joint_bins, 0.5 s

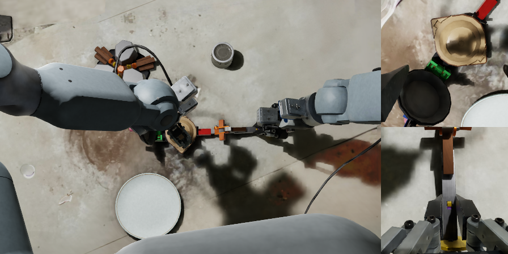R joints 1 50 -109 73 48 10 -12, 331 -192 18, 4 48 -88, 100 -10 0, 15. L joints -16 -74 106 -91 -107 30 -23, 352 32 105, 6 -9 -99, -85 -53 0, 101. Camera 117 19 1204, 20 -3 -98, -14 -99 0

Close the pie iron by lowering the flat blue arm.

128 128 128 128 128 128 128 19 74 147 171 97 206 105 203 96
